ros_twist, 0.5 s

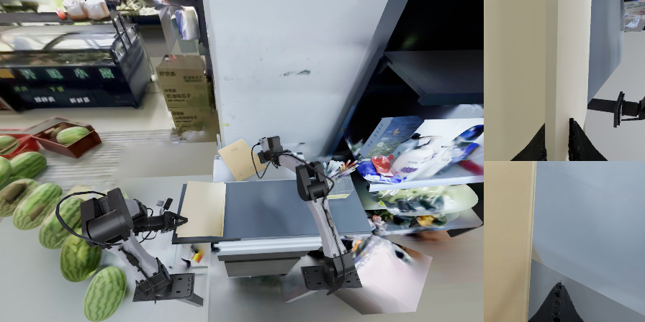R 643 -121 -12, 65 31 -69, 43 -90 0, 0. L 238 262 44, 22 -88 -42, -10 -45 89, 13. Camera -115 36 885, 62 -4 -78, -5 -100 0

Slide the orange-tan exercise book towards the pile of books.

right_twist: {linear: {x: 0.000, y: -0.001, z: 0.001}, angular: {x: 0.00, y: 0.00, z: 0.00}}
right_gripper: {position: 0.000}
left_twist: {linear: {x: 0.016, y: 0.001, z: 0.006}, angular: {x: 0.00, y: 0.01, z: 0.09}}
left_gripper: {position: 0.011}
